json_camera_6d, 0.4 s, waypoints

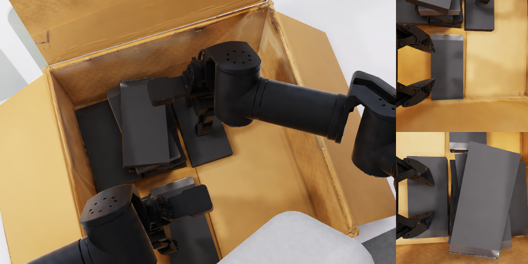R -11 -33 1165, -18 34 92, -28 -92 29, 60. L -62 200 1042, 20 24 95, 29 91 -29, 60. Camera 1132, 0 -30 -95
{"right": {"position": [-0.011, -0.033, 1.165], "rotation": [-0.941, 0.209, -0.265, -0.284, -0.915, 0.285], "gripper": 0.060}, "left": {"position": [-0.062, 0.200, 1.042], "rotation": [0.936, -0.335, -0.112, 0.291, 0.911, -0.293], "gripper": 0.060}}

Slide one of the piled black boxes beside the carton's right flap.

{"right": {"position": [-0.010, -0.027, 1.174], "rotation": [-0.940, 0.209, -0.268, -0.286, -0.913, 0.290], "gripper": 0.060}, "left": {"position": [-0.062, 0.200, 1.042], "rotation": [0.936, -0.335, -0.112, 0.291, 0.911, -0.292], "gripper": 0.060}}
